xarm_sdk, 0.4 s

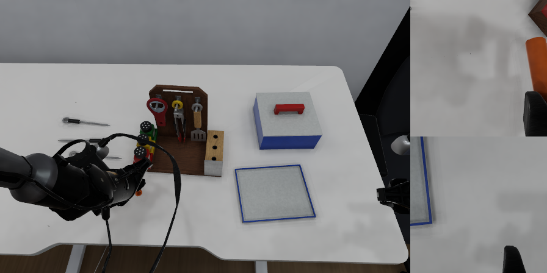R 206 -353 157, 33 0 -94, -1 -100 0, 36. L 262 154 65, 45 -7 -89, 61 -71 36, 19. Camera 9 -10 634, 56 1 -83, 2 -100 0
right.set_servo_cartesian([205.7, -352.6, 157.4, -179.9, -19.5, -0.7])
right.set_gripper_position(304)
left.set_servo_cartesian([262.3, 154.1, 64.8, 157.9, -15.9, 47.0])
left.set_gripper_position(163)

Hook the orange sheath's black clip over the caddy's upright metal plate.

right.set_servo_cartesian([205.4, -352.4, 157.2, -179.9, -19.4, -0.7])
right.set_gripper_position(315)
left.set_servo_cartesian([246.8, 100.1, 79.1, 159.6, 13.4, 61.0])
left.set_gripper_position(0)
